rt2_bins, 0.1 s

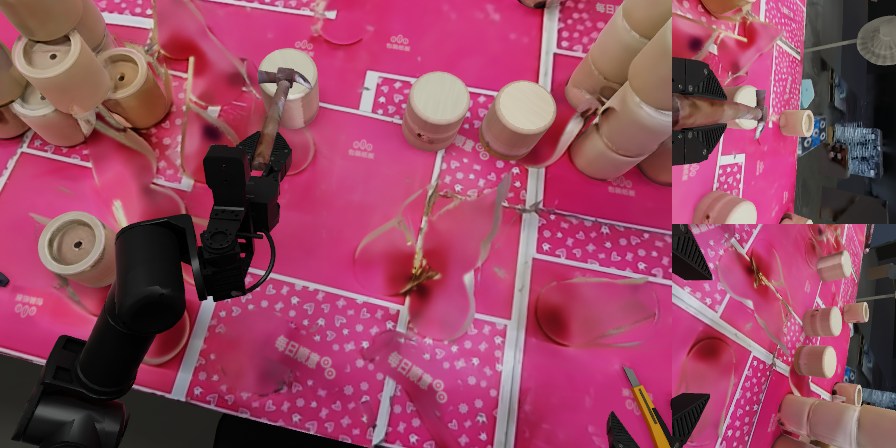R 267 -440 234, 75 33 -58, 39 -92 -2, 108. L 561 164 312, 87 6 -48, 6 -100 -1, 25. Camera 214 5 1021, 31 5 -95, 14 -99 0

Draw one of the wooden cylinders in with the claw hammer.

0 128 128 128 128 128 128 0 136 119 128 128 131 124 255
